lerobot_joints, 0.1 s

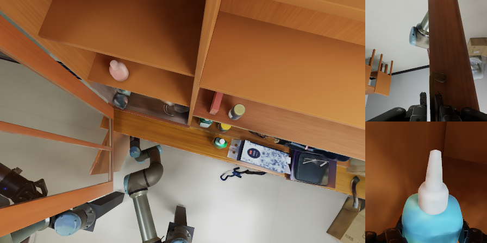R joints 121 13 50 -210 -97 186, 682 229 60, 78 32 -55, 38 -93 0, 60. L joints 85 -100 57 -14 -141 132, 197 212 1063, -42 -74 -53, 87 -50 0, 12. Camera 444 -223 1919, 18 4 -98, 22 -98 0
{"right_j1.pos": 121.5, "right_j2.pos": 13.3, "right_j3.pos": 50.0, "right_j4.pos": -210.3, "right_j5.pos": -97.5, "right_j6.pos": 185.8, "right_grip.pos": 68, "left_j1.pos": 84.9, "left_j2.pos": -99.8, "left_j3.pos": 57.0, "left_j4.pos": -13.7, "left_j5.pos": -140.6, "left_j6.pos": 131.9, "left_grip.pos": 14}

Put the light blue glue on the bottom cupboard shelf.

{"right_j1.pos": 121.5, "right_j2.pos": 13.3, "right_j3.pos": 50.0, "right_j4.pos": -210.3, "right_j5.pos": -97.4, "right_j6.pos": 185.8, "right_grip.pos": 31, "left_j1.pos": 84.9, "left_j2.pos": -99.8, "left_j3.pos": 57.0, "left_j4.pos": -13.7, "left_j5.pos": -140.6, "left_j6.pos": 131.9, "left_grip.pos": 13}
